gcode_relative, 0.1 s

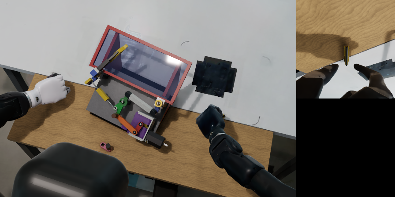R 500 -194 64, 44 -23 -87, 49 87 2, 26, tips 1 90 168, 1 138 181, -12 97 120, -32 101 120, -51 103 119. L 476 344 31, 54 35 -77, 53 -85 -1, 31, tips -13 107 156, -14 161 161, 5 116 106, 20 117 104, 41 119 105. Camera -16 -147 1315, 39 13 -91, 31 -95 0

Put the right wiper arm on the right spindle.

T1 G91 G1 X3.1 Y-1.5 Z-4.3 A-0.1 B-0.3 C0.2 S32.0
T2 G91 G1 X1.2 Y0.4 Z-4.4 A0.0 B0.0 C0.0 S28.2
